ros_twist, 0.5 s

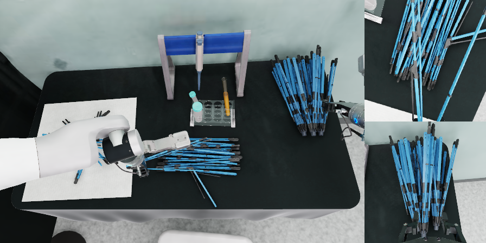R 531 -396 182, 64 -2 -77, -5 -100 -2, 40. L 360 190 106, 11 4 -99, -94 -33 -12, 37. Camera 152 -11 876, 42 10 -90, 3 -100 -9

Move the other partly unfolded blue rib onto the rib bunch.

right_twist: {linear: {x: 0.000, y: 0.000, z: 0.000}, angular: {x: 0.00, y: 0.00, z: 0.00}}
right_gripper: {position: 0.040}
left_twist: {linear: {x: 0.042, y: -0.129, z: -0.040}, angular: {x: 0.00, y: 0.00, z: -0.57}}
left_gripper: {position: 0.000}
